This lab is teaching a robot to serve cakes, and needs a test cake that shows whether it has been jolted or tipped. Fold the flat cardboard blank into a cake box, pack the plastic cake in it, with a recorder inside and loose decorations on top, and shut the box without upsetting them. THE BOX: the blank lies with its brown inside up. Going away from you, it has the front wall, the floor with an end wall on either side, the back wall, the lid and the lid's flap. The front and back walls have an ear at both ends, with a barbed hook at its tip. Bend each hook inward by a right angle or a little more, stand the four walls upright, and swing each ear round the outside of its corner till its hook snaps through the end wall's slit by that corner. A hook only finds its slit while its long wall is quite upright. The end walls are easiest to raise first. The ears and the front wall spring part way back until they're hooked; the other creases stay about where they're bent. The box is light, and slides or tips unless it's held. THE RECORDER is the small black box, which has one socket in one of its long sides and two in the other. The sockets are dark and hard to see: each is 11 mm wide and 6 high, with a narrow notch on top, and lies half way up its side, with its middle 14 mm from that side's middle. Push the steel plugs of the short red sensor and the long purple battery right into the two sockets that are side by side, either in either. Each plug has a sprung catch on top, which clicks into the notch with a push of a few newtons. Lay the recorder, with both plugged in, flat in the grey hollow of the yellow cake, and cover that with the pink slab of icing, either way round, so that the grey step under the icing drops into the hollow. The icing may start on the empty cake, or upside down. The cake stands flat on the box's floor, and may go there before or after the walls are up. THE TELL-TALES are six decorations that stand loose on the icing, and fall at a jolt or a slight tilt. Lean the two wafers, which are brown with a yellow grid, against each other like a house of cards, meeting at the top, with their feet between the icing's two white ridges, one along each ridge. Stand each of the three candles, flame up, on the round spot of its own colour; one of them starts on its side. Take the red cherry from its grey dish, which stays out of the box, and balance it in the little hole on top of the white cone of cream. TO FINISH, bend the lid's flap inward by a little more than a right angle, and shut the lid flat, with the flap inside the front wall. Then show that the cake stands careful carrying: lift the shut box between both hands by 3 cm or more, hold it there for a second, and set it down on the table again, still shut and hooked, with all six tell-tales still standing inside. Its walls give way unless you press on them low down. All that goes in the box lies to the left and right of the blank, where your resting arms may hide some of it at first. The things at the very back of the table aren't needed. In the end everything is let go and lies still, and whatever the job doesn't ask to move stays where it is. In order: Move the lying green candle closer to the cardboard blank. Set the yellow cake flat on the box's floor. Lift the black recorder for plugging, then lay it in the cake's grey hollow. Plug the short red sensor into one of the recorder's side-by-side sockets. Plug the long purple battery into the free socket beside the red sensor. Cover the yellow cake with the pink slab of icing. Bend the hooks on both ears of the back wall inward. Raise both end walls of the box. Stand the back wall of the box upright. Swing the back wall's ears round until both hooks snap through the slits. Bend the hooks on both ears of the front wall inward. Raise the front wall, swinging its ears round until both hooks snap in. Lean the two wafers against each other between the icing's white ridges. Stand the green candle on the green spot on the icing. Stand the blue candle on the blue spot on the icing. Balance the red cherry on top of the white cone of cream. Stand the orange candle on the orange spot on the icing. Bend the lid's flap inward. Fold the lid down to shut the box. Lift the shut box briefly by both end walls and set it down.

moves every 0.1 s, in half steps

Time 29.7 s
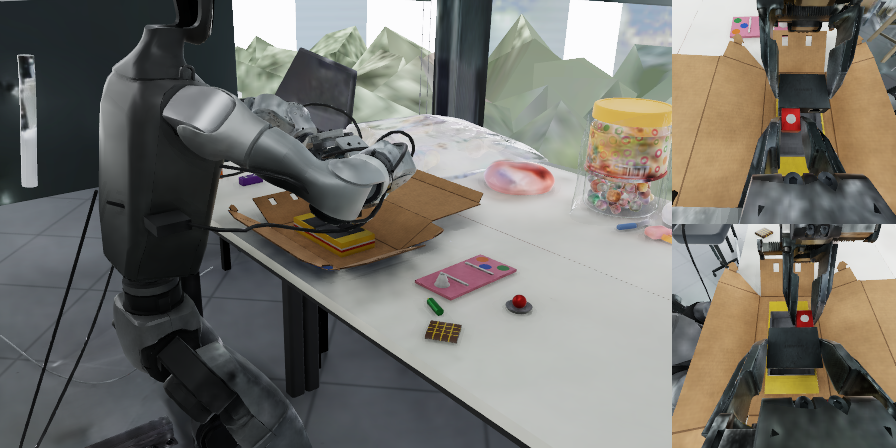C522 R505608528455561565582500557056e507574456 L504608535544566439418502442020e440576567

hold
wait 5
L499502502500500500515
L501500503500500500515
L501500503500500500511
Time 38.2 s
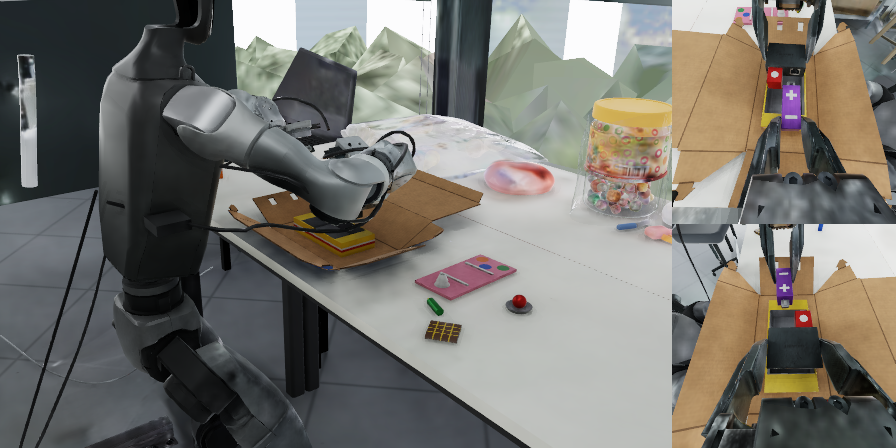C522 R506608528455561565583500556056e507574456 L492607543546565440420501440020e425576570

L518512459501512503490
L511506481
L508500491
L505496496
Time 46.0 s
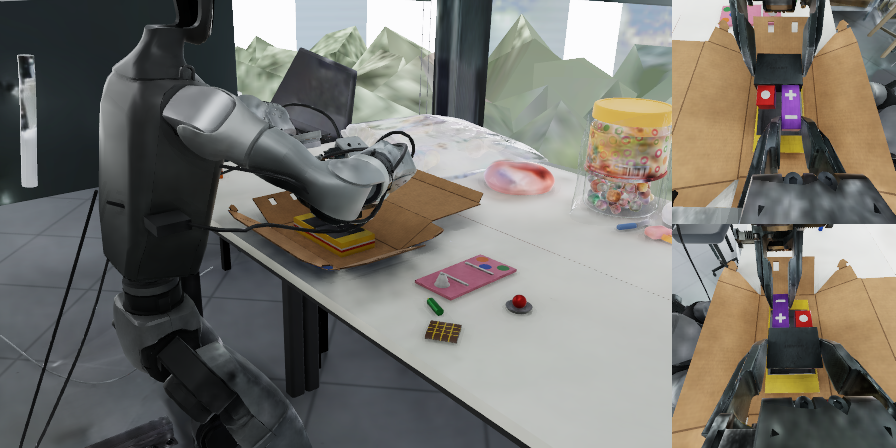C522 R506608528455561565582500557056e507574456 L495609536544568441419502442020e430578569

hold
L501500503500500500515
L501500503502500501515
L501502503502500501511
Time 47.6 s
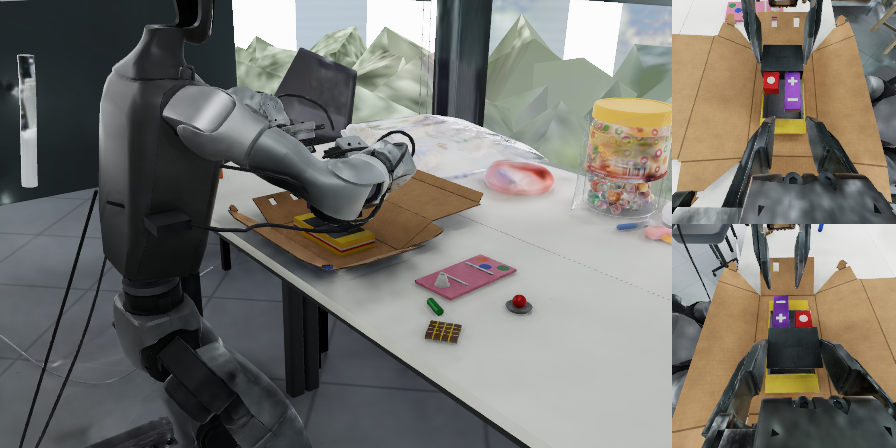C522 R506608528455561565583500556056e507574457 L492606542544569442419503442033e427575570

R499520502486500493490 L490486508
R494528501482500490490 L493490507
R491530499483498493490 L497492501
R494526498487498494490 L499496497
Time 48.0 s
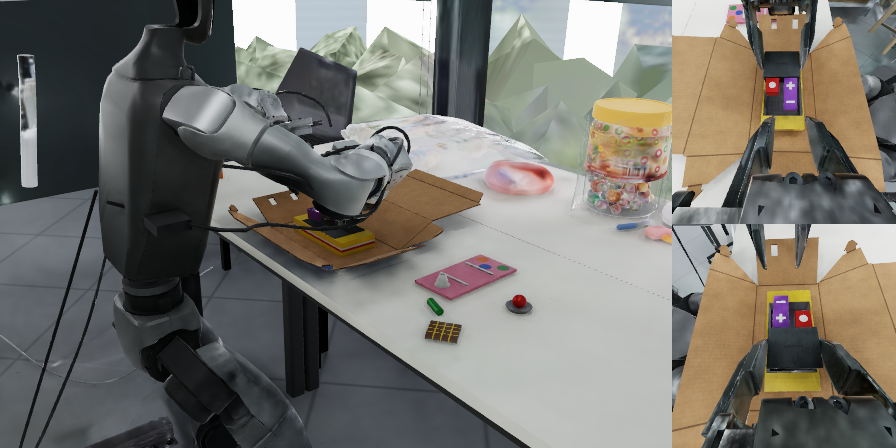C522 R506611528458569559583502556056e508573459 L491605543544569442419503442033e426574571

R496524499492498497490 L499496497
R497522501
R497518501
R498516499
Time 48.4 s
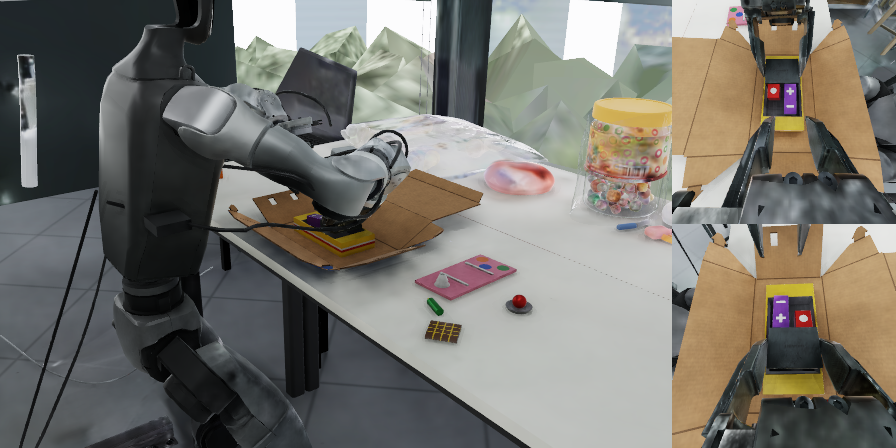C522 R505614528458571557582503557056e508574460 L491605543544568442419503442033e426574571

R497518498
R496514499
R497510501
R497506501498500499514
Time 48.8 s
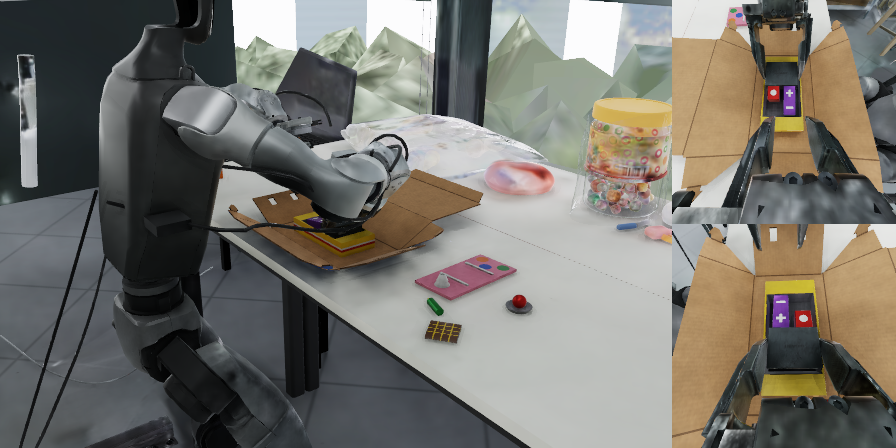C522 R506615528459571557582502556057e507574460 L491605543544568441419503442033e426574571

R496506499498498499511
R496506499498498499507
R496506499
R496504499
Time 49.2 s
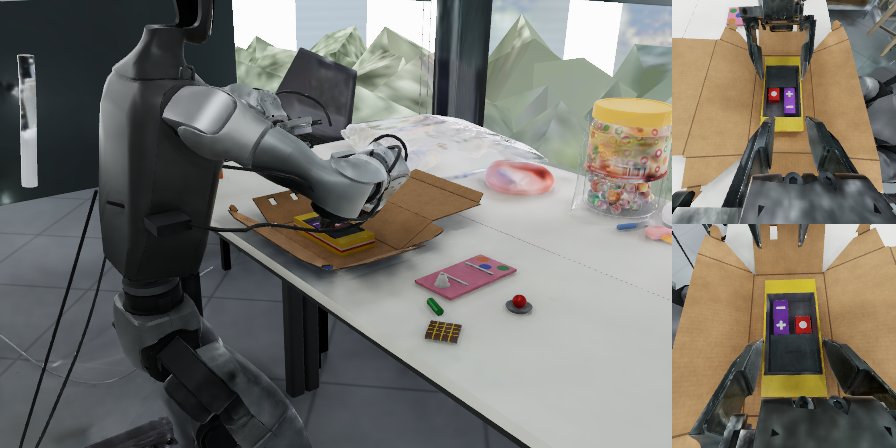C522 R505615528459571557582502557066e507574460 L491605543544568441419503442033e426574571

R496502499
hold
hold
hold
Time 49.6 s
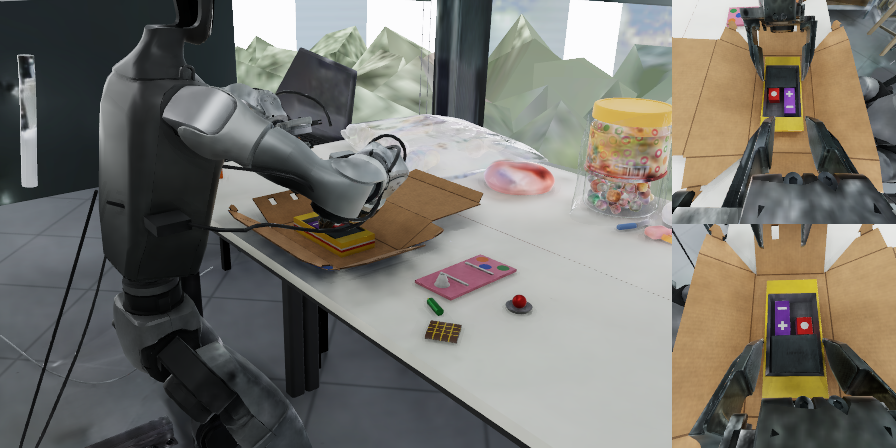C522 R505615528459571557582502557066e507574460 L491605543544568441419503442033e426574571

hold
R503488495 L501502506506506499509
R506474492 L503502509511510498509
R524456480499514502519 L507504522527522496505
R536444469498528503519 L507506532537532496500
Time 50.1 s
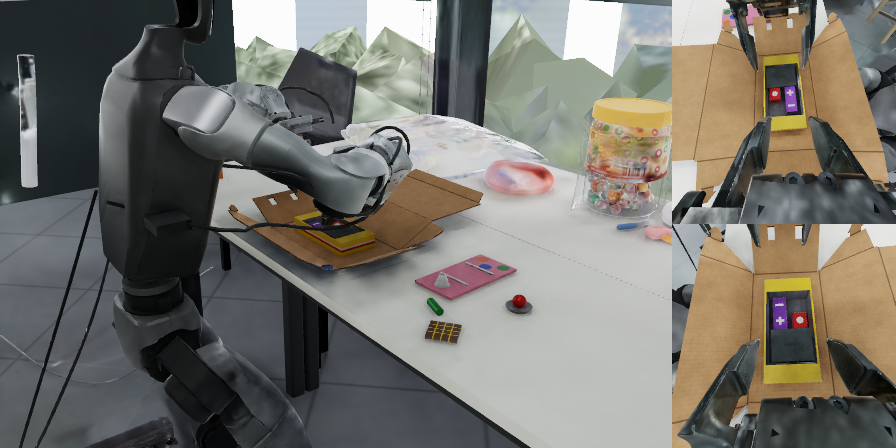C522 R508611525463573557585502553079e508572457 L492604544540572443413509451041e428573571

R563452451495554504511 L511510544551544493500
R579468440492576504500 L512514554562554491500
R594478429491592503500 L515514559570562490500
R602482424491598503500 L516514562574566490500
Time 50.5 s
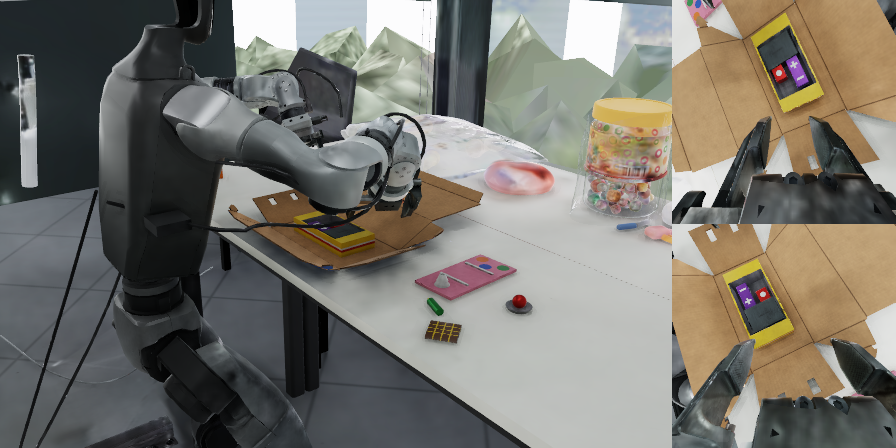C522 R523607513491577563600504508085e505567447 L495604553529587460404527489041e435567572

R608490419491600503500 L517514565576568491500
R610496417491602503500 L514512568579570491500
R609506415489600502500 L516510569579570491500e527464499
R603512416488596504500 L517508567577570490500e523466499
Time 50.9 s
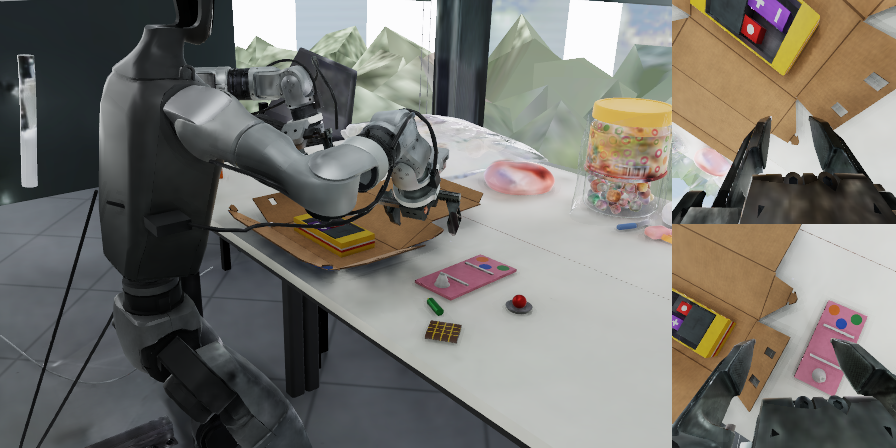C522 R542607500528581552587502450085e503568445 L498605563526596492414527542041e441563572

R584518427489580505500 L518510563573566492500
R570522436492566504500 L516510562571562492500
R544524460496540502500 L517506553559552492500
R525528481497520501500 L516504545551544493500
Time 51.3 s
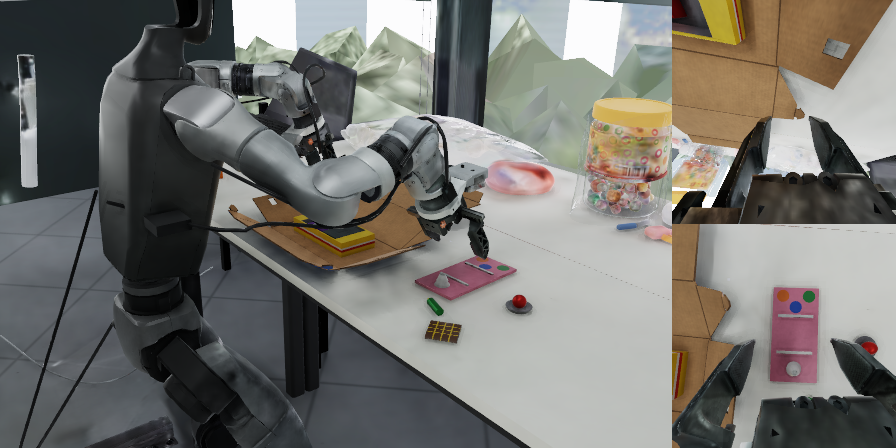C522 R552612492541584536565501424085e504572449 L501607572533593517437509577041e442560572

R512516493498508499500 L515512532532526495500
R507510493 L516518523518512498500
R505504493 L511512515507502497500
R503504495 L507506512
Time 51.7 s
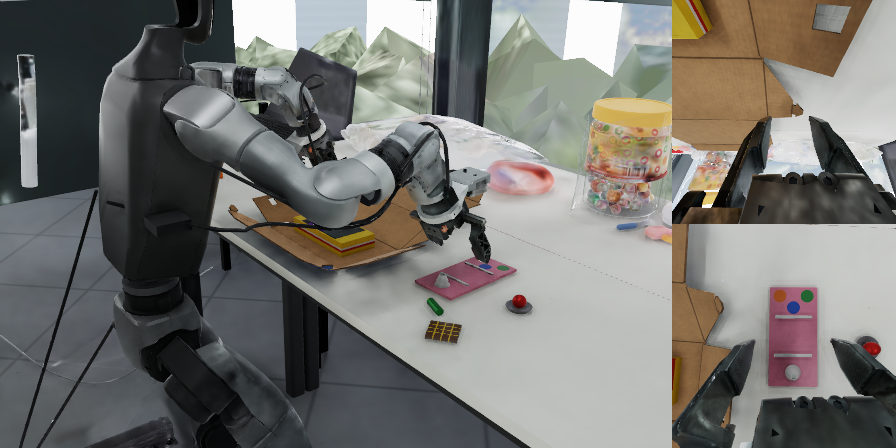C522 R553613492542584535563501423085e504573449 L502609575536590523444502583041e443560571

R503502495 L504500508
R503502495 L503498507
R503500495 L504498505
R502500497 L504498505
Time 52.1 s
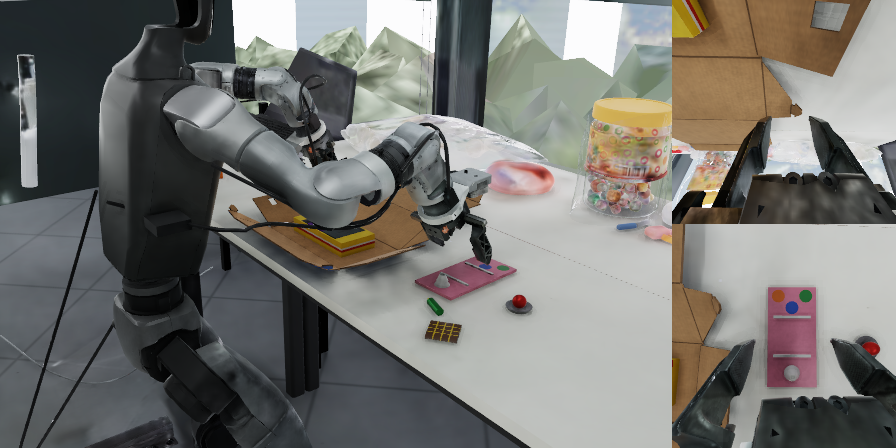C522 R554613492542584535563500422085e504573449 L502609575536590523444502583041e443560571

L504498505
L503498502
hold
hold
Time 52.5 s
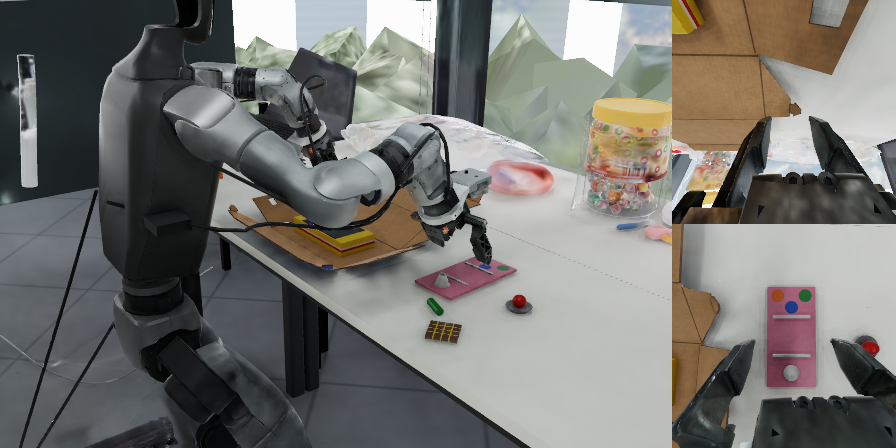C522 R554613491542584534563500422085e504573449 L503609576537590524444501583041e443560571

hold
R503514502
R507526505501502498500
R507522505
R505522506
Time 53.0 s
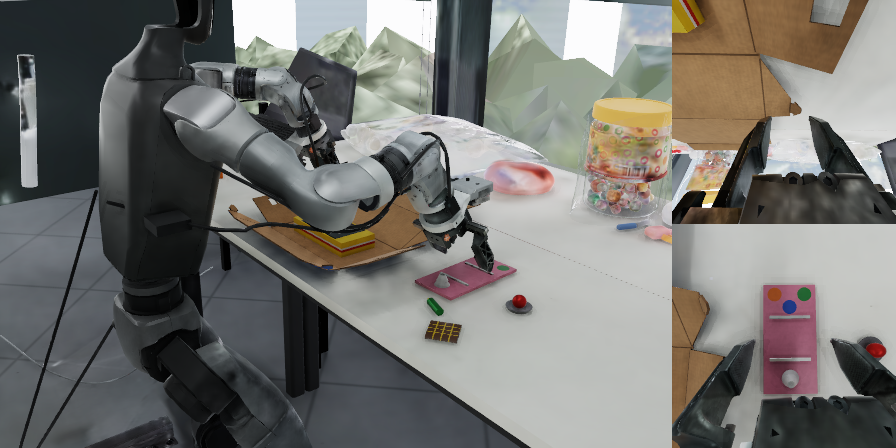C522 R555617491544583534562500421085e504574450 L503609576537590524444501583041e443560571

R505522506
R505524506501502498500
R505516506
R503514507
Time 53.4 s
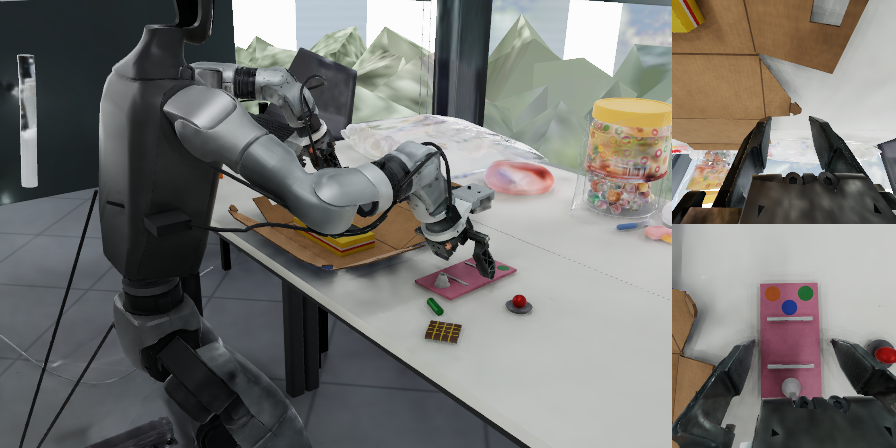C522 R556620492545583534561499421085e504576451 L503609576537590524444501583041e443560571

R502516504
R501518506
R501518506
R501514506
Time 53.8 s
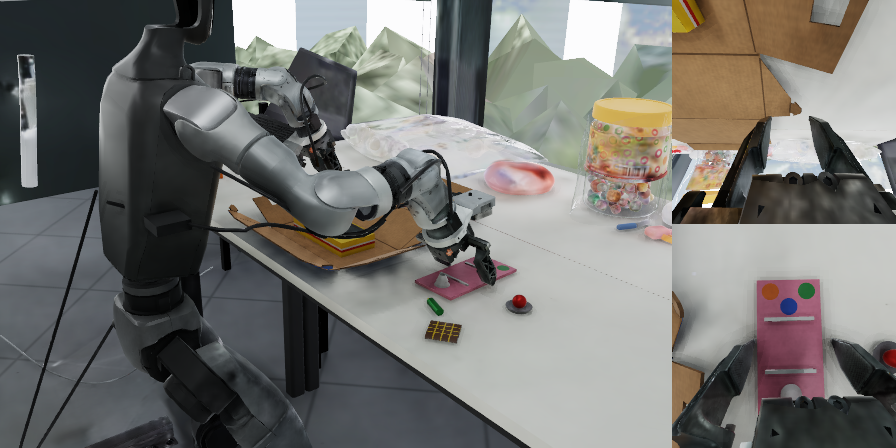C522 R556623492545583533560499420085e503577451 L503609576537590524444501583041e443560571

R499510504
R499504504
R498502506
R497502505
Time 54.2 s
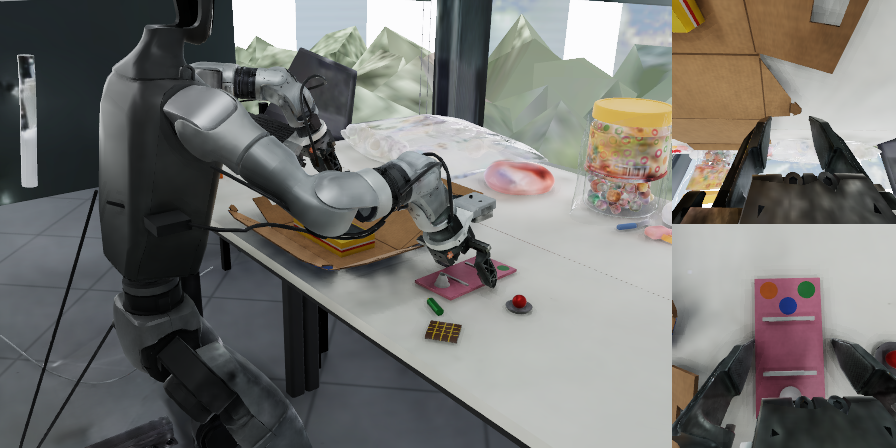C522 R557623492545583533560499420085e503577452 L503609576537590524444501583041e443560571

R497502505502498501476
R497502505502498501476
R498502503500498500487
R499502502500500500488
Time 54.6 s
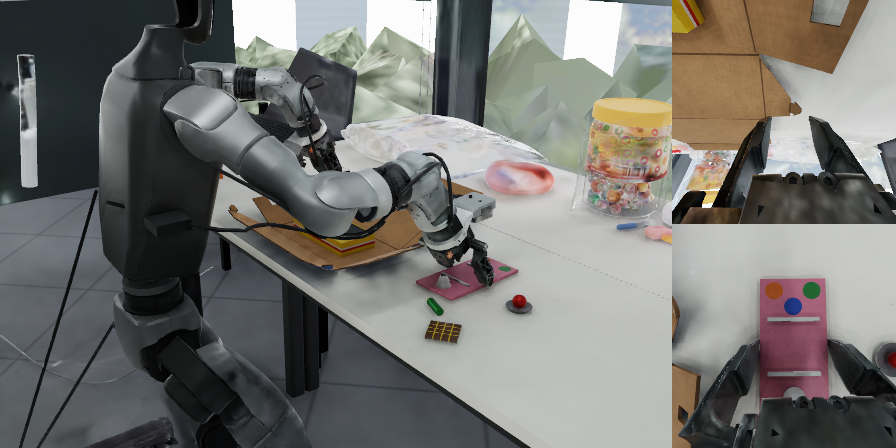C522 R557623493545583534561500421074e503577452 L503609576537590524444501583041e443560571

R499502502499500502488
hold
hold
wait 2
R498484499
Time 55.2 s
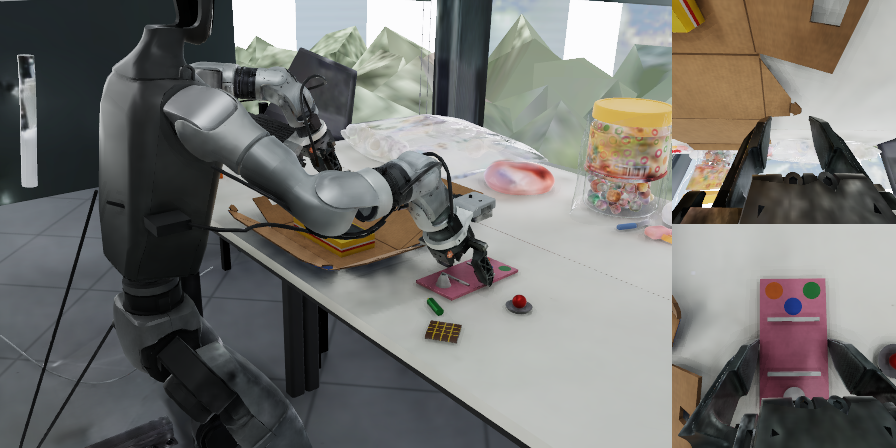C522 R556623493544583534561500421074e504577452 L503609576537590524444501583041e443560571

R497468501
R480442515500484500490
R465418537505468496490
R433410563504440498490
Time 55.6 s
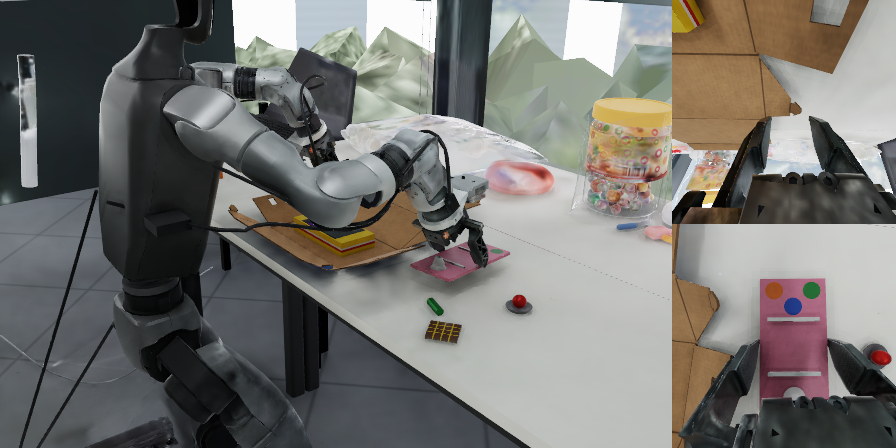C522 R552614495540584537570498429074e505573450 L503609576537590524444501583041e443560571

R405416583504422501490
R386434589502410501490
R375452591501404503490
R373476590500400500490
